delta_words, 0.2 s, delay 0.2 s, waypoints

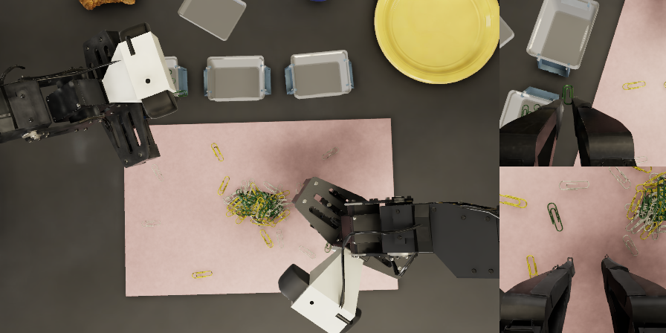R 93 789 -22, -20 98 -1, -81 -16 57, 22. L -111 746 139, 54 81 22, 33 3 -94, 7. Camera 862, -2 100 7, 100 2 0

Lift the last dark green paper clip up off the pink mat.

R right 10 down 35 near 20 tipaway 2 ccw 13 tipright 9 open 1 L left 30 down 30 away 25 tipnear 2 ccw 6 tipleft 3 close 4
